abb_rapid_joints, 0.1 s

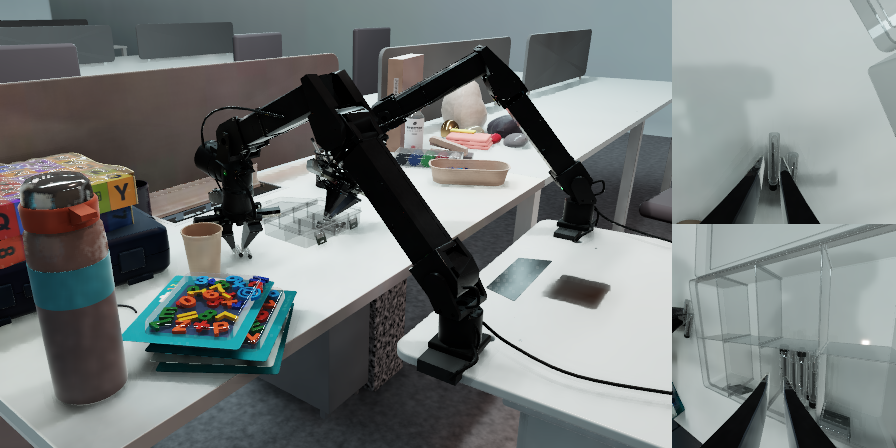R joints 34 130 101 -31 -11 42, 438 30 41, 28 45 -85, -4 -88 -47, 12. L joints -4 134 111 -51 7 27, 509 241 14, 23 -14 -96, -53 -85 0, 14. Camera -282 964 465, 56 -75 -36, -80 -60 0
T_ROB_R: MoveAbsJ [33.7,129.7,100.6,-31.4,-11.3,42.0], vmax, fine, tool0;
T_ROB_R: g_MoveTo 12.4;
T_ROB_L: MoveAbsJ [-4.3,134.1,111.2,-51.2,7.2,27.1], vmax, fine, tool0;
T_ROB_L: g_MoveTo 14.5;

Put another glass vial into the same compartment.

T_ROB_R: MoveAbsJ [33.6,128.9,101.7,-33.5,-11.1,42.1], vmax, fine, tool0;
T_ROB_R: g_MoveTo 13.1;
T_ROB_L: MoveAbsJ [-4.3,134.1,111.3,-51.3,7.1,27.1], vmax, fine, tool0;
T_ROB_L: g_MoveTo 2.6;
